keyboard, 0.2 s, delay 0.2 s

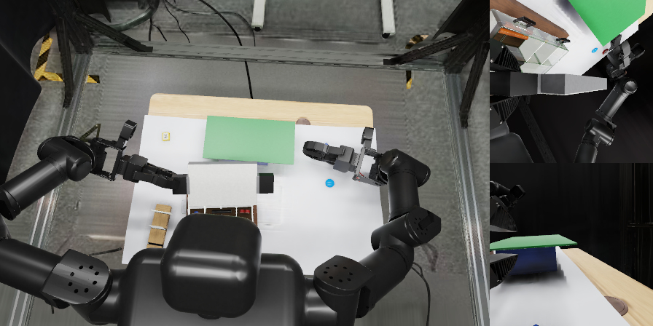R 217 1179 451, -93 11 35, 9 99 -7, 25. L -184 1098 313, 94 22 -27, 1 -80 -59, 26. Camera 1252, 1 95 32, 100 -1 0

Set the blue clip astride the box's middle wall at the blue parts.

R> d11 r13 s6 k8 q2 l12 z13 L> d5 r8 w15 i13 e1 x17
